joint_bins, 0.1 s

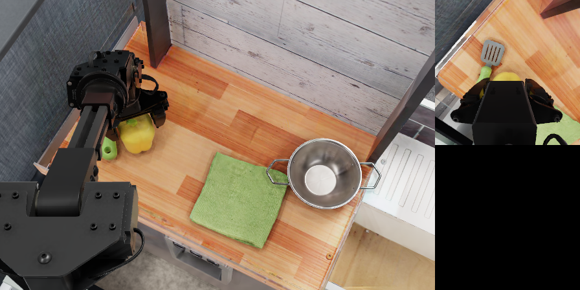R joints 27 18 22 2 48 -21, 284 148 46, 1 1 -100, 73 -68 0, 51. Camera 64 -88 766, 32 16 -93, 46 -89 0

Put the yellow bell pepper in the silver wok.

128 128 128 128 128 128 153
